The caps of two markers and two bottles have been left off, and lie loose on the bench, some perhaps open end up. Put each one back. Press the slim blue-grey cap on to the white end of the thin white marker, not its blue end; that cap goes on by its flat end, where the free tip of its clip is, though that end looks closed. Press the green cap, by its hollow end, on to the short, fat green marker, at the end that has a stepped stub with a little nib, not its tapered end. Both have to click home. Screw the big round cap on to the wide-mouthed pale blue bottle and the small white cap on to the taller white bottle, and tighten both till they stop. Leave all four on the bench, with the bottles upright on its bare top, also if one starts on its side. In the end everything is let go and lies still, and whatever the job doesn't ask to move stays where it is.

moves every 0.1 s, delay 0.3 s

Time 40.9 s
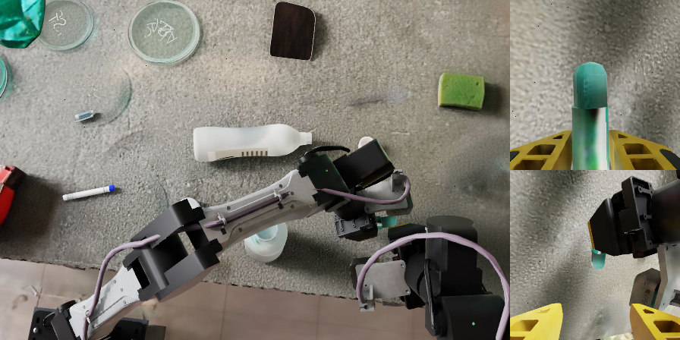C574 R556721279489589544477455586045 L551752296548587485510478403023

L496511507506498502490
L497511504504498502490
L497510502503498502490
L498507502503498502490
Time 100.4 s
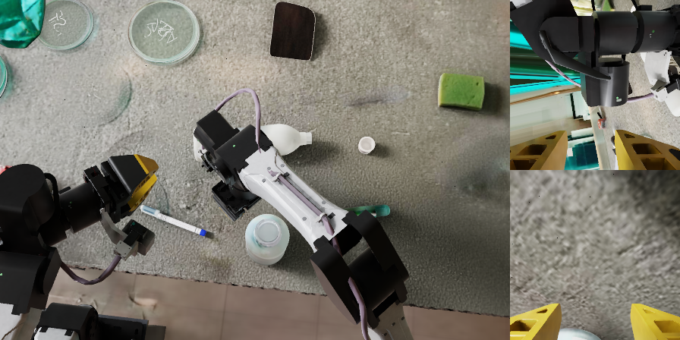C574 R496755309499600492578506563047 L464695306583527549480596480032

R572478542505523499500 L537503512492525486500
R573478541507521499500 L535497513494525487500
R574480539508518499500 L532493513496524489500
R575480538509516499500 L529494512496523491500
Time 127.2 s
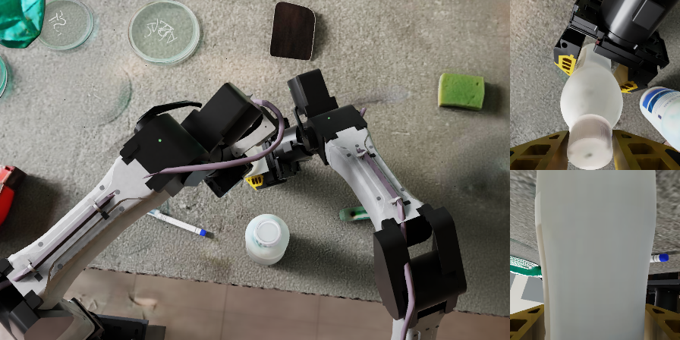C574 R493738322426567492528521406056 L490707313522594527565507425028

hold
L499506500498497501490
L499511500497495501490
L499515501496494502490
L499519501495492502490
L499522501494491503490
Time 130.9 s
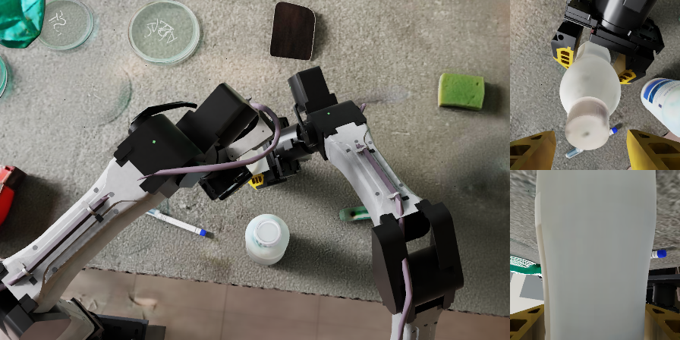C574 R493738322424564488529516406056 L488705312521594526561508421049

R507502510497499508490 L503491500
R505502507502499503490 L503491500
R504503506504499501490 L504492500
R504504506504500500490 L504492500
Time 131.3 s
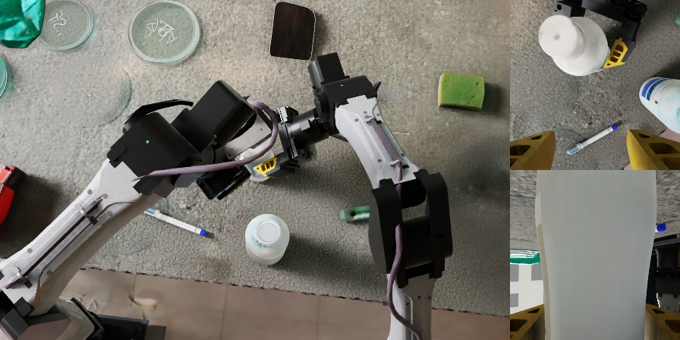C574 R497739326415548477526498403056 L488702312522594527561508422049

R504503506504500500539 L503495500
R504503505503500500539 L502498499
R503502504503500500523 L502499499
R501496504504500501500 L502500499
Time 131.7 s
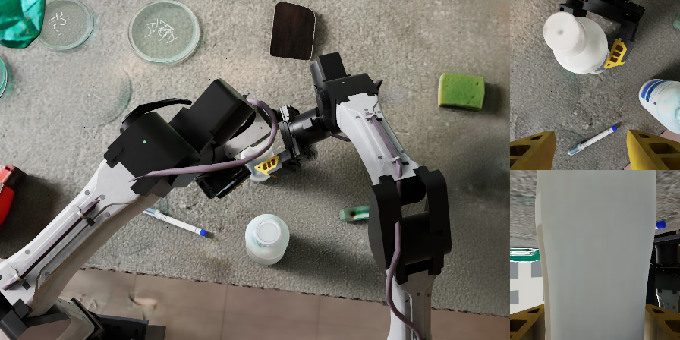C574 R497739326415547476526498403063 L488700312523593528562508422049

R500493503503500502500 L502501499
R501493502 L501502500
R500493502 L500502500
R500493502 L500502501
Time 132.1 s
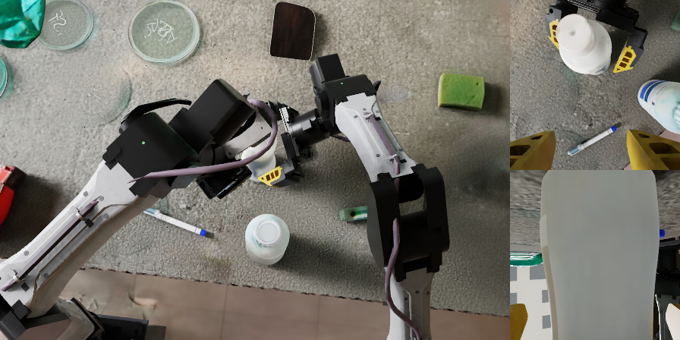C574 R497741327416548476527498404093 L488700311523593528561508421049

R500494502
R500494502
R500494502
R500494502
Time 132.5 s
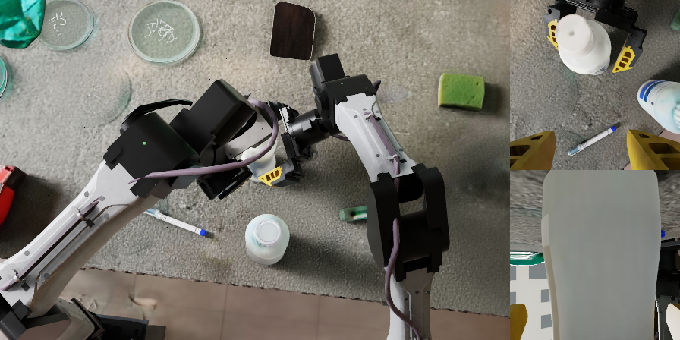C574 R497741327416548476527499404093 L488700311523593528561508421049

R500495501
R500496501
R500497500
R500497500
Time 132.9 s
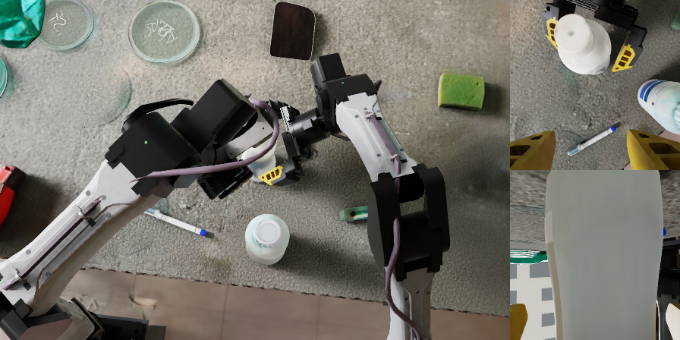C574 R497741327415547476527499404093 L488700311523593528561508421049

R500497500
R500497500
R500497500
R500498500
R500498500
R500498500
R500498500
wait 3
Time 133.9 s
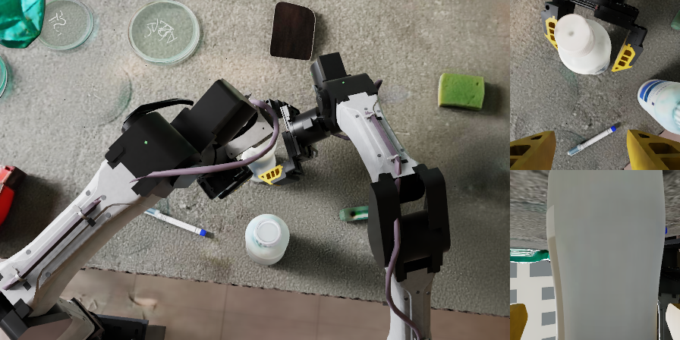C574 R497740327415547476527500404093 L488700311523593528561508421049

R509495502 L495499503500498499500
R518490504 L491498505500497499500
R534482510 L485496508500495499500
R545479514 L480494510500493498500
R552478512520494496500 L477492510501493497500
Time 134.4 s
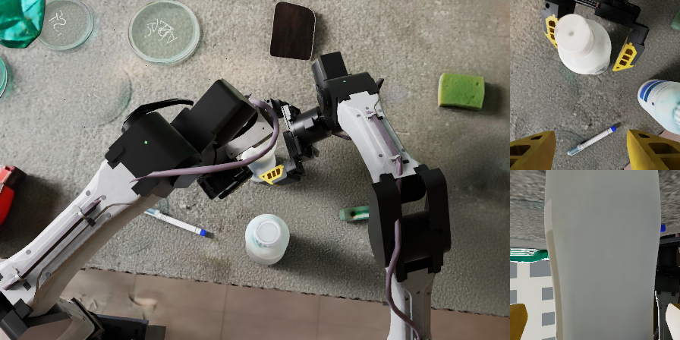C574 R499738327415547476526499404093 L488700312523593528561508421049

R556484507535489490500 L476489508501493496500
R547491498535487486500 L479489504501494496500
R538485493532487486500 L483491501501496497500
R522496491519490490500 L490494497500498497500
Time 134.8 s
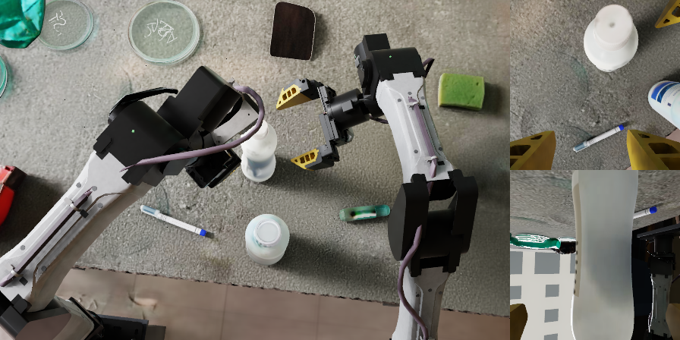C574 R514726331415549482525507403093 L483700316521593529567508426049

R511511491506493493500 L494496495
R505521493498496495500 L496497494
R503521494496497496500 L497497494
R502519494495498496500 L497497494
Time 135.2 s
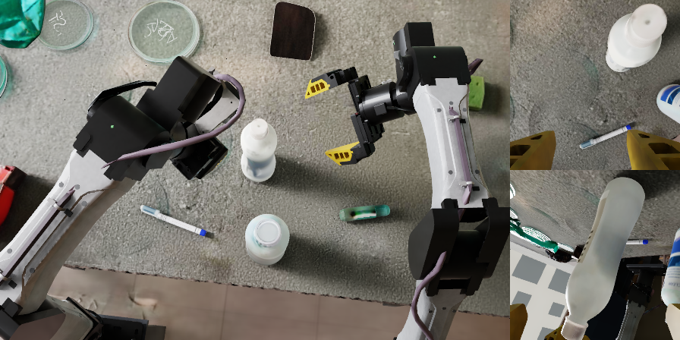C574 R524717332421561494535536414093 L478698319520593532571508430049

R502518495495499497500 L497497494
R501516496495499498500 L497498495
R500512497496500499500 L498501496
R499509499497500499500 L499503498
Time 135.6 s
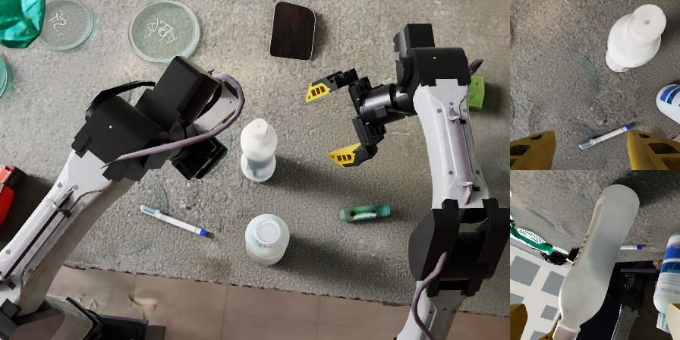C574 R525718331423563493538537415093 L478697318521592532571508430049

R499507500 L500503499
R499505501
R499504501
R499502501
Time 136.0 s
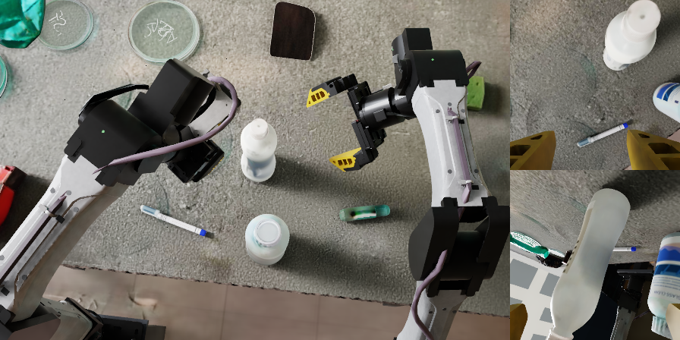C574 R526721330424564491539534414093 L478697317523592531571507430049

hold
hold
hold
hold
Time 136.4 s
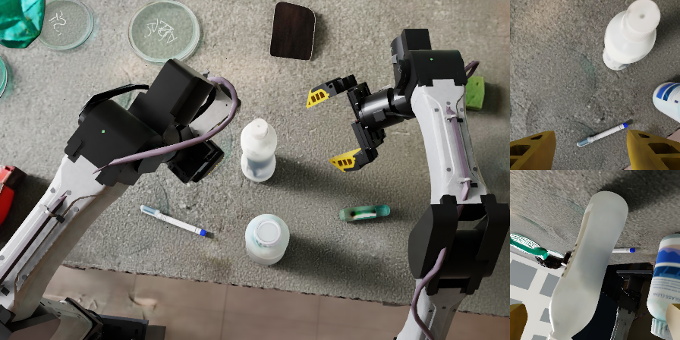C574 R526722330424564490539533414093 L478697317523592531571506430049

hold
hold
hold
hold
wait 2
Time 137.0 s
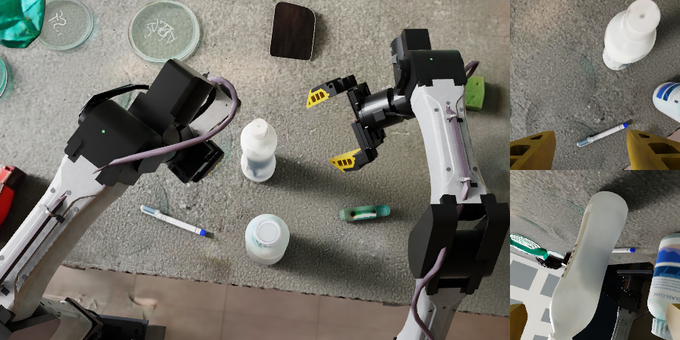C574 R526722330424564490539532414093 L478697317523592531571506430049

hold
hold
hold
hold
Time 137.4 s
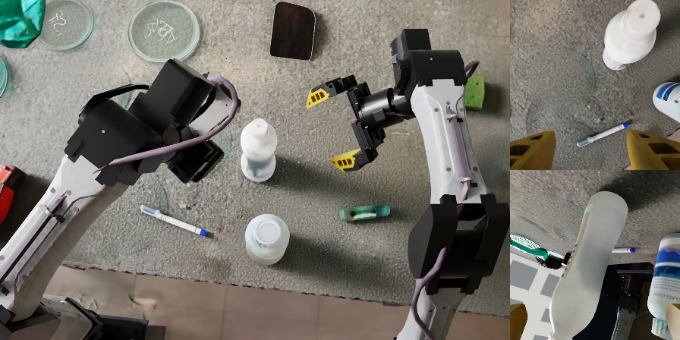C574 R526722330424564490539532414093 L478697317523592531571506430049

done
